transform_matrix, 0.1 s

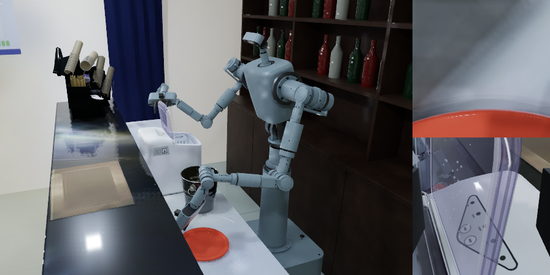R 553 -198 417, 32 92 -21, 94 -33 -2, 51. L 628 374 24, 32 -34 -88, -72 -69 0, 88. Camera 972 1676 953, -32 -88 -34, -94 34 0
right matrix: 0.085 0.943 0.322 0.553 0.191 -0.333 0.923 -0.198 0.978 -0.017 -0.208 0.417; gripper: 0.051
left matrix: 0.610 -0.723 0.323 0.628 -0.641 -0.691 -0.335 0.374 0.466 -0.002 -0.885 0.024; gripper: 0.088

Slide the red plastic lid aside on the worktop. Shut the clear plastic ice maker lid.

right matrix: 0.086 0.943 0.322 0.553 0.190 -0.333 0.924 -0.198 0.978 -0.019 -0.208 0.417; gripper: 0.046
